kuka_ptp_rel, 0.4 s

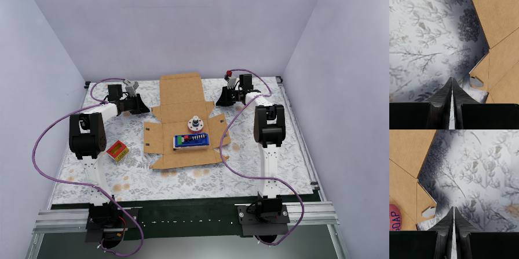R joints 2 140 107 -14 -44 -3, 563 -166 33, 46 71 -53, 54 -70 -47, 0. L joints 1 129 88 -6 39 -4, 529 206 34, 55 -62 -56, -38 -78 50, 0. Camera -144 -28 913, 53 -1 -85, -3 -100 -1

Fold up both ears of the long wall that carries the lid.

R: PTP_REL {A1 2.58, A2 -0.01, A3 -0.38, A4 1.46, A5 1.35, A6 2.32}
L: PTP_REL {A1 -3.00, A2 0.53, A3 -0.22, A4 2.71, A5 -1.93, A6 -2.92}
